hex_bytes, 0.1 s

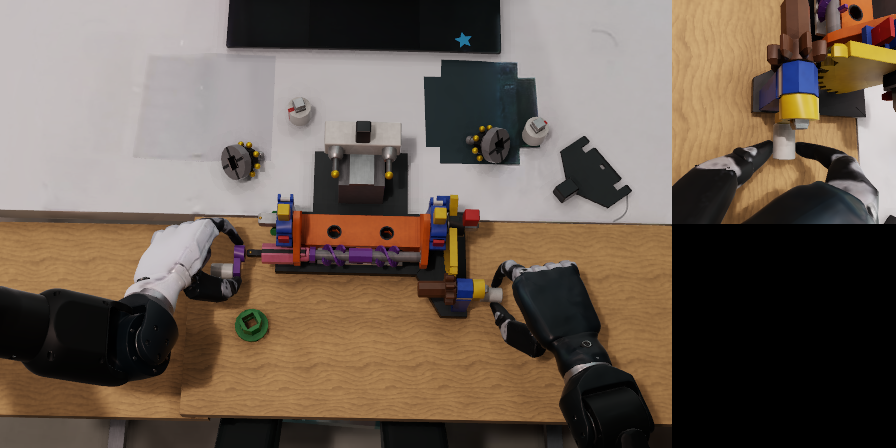R 190 1082 310, -49 81 31, 2 -35 94, 16, tips 10 95 161, 10 137 176, -5 100 117, -19 108 113, -38 117 111. L -119 1065 345, 60 80 3, 0 -4 100, 37, tips 10 99 159, 11 160 162, 26 112 111, 34 109 111, 57 108 108. Camera 1117, 0 94 35, 100 0 0

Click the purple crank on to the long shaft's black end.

800800800800800800FFF8008008008008008008008008008008008008008008007ED7FD8137FC80380BAD2800800800800800800800800800800800800800800800
